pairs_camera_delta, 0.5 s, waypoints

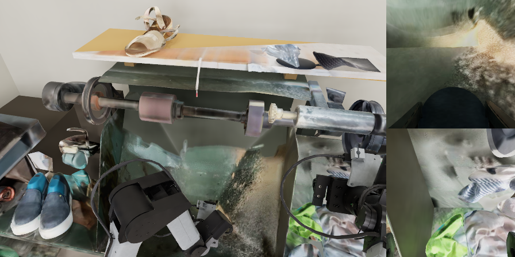R 337 135 579, 13 -7 99, 98 12 -12, 98. L 39 342 864, 11 13 99, 99 12 -13, 54. Camera 776, 1 -78 -62

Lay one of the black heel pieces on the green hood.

R: position x=+0 y=+0 z=+0 grip=+1 | L: position x=-27 y=-166 z=-130 rotation rx=+7.7 ry=+2.2 rz=-0.6 grip=-6
